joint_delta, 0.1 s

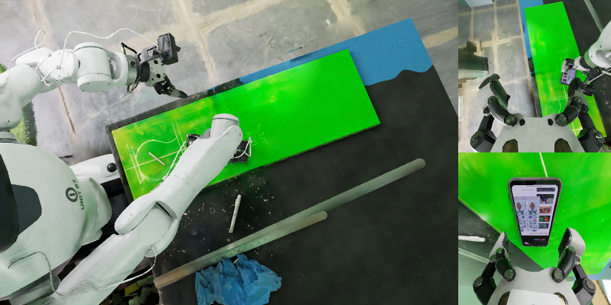R joints 9 -114 -70 -27 -77 -53 -46, 506 38 41, -1 0 -100, 43 90 0, 105. L joints 70 -54 -86 -136 57 23 -82, 456 244 273, 81 -11 -58, -14 -99 0, 120. Camera 451 -128 1162, 5 13 -99, 94 -34 1

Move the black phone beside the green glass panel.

R489498495515494501494501
